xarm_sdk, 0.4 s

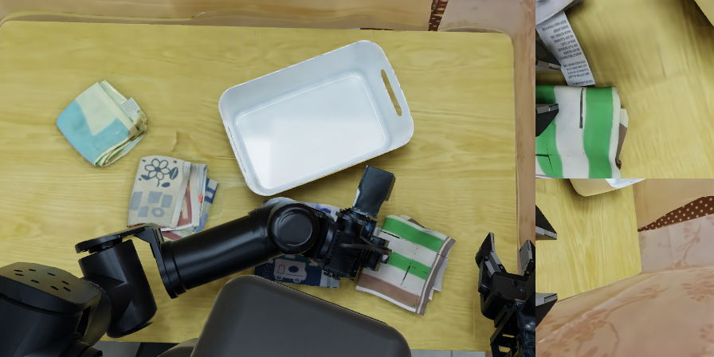R 330 -286 186, 81 14 -58, 16 -99 -1, 51. L 266 -114 31, 12 -32 -94, -4 -95 32, 32. Camera 149 39 1168, 15 6 -99, 36 -93 0
right.set_servo_cartesian([330.0, -285.8, 186.1, -179.2, -54.8, 8.7])
right.set_gripper_position(406)
left.set_servo_cartesian([265.6, -113.5, 30.9, 161.3, -7.5, 0.0])
left.set_gripper_position(253)

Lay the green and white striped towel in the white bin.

right.set_servo_cartesian([330.0, -285.7, 186.0, -179.1, -54.8, 8.7])
right.set_gripper_position(401)
left.set_servo_cartesian([265.6, -113.5, 27.5, 161.5, -7.4, -0.1])
left.set_gripper_position(0)
